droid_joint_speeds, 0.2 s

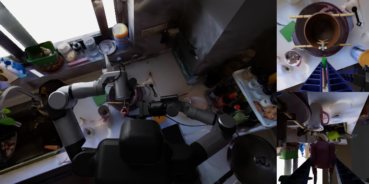R joints -55 -71 61 -127 -118 25 35, 271 38 234, 0 87 -49, -100 0 0, 49. L joints -108 53 -69 -106 99 91 9, 358 59 288, 19 0 -98, 0 -100 0, 11. Camera 31 -7 1263, 34 -1 -94, 0 -100 2

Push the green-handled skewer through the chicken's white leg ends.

[0.00, 0.00, 0.00, 0.00, 0.00, 0.00, 0.00, 0.79, -0.01, 0.03, 0.01, -0.10, 0.02, -0.01, -0.08, 1.00]
